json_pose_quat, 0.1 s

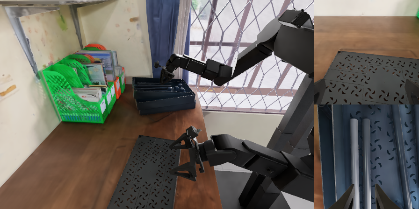R 520 -373 191, 48 12 -87, 25 -97 0, 25. L 443 243 215, 93 4 -36, 3 -100 -2, 99. Camera 462 603 663, 8 -83 -55, -100 -9 0
{"right": {"position": [0.520, -0.373, 0.191], "rotation": [0.033, -0.959, -0.120, -0.253], "gripper": 0.025}, "left": {"position": [0.443, 0.243, 0.215], "rotation": [0.018, -0.825, -0.007, -0.565], "gripper": 0.099}}

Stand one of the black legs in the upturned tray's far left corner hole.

{"right": {"position": [0.525, -0.381, 0.188], "rotation": [0.039, -0.964, -0.123, -0.231], "gripper": 0.026}, "left": {"position": [0.444, 0.242, 0.217]}}
